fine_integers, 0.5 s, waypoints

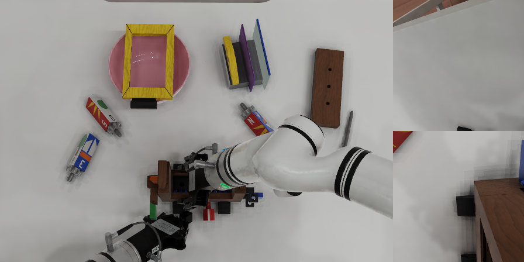R 319 25 46, 1 42 -91, -100 0 -1, 52. L 262 23 31, 49 -64 -59, 41 77 -49, 0. Camera 165 5 950, 27 0 -96, 0 -100 0
31900,2545,4570,-19781,19814,4258,5198,26248,2329,3058,3037,23189,-8434,0

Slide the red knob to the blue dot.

31900,2544,4571,-19816,19804,4237,1015,26515,1232,2704,3069,23173,-8408,0
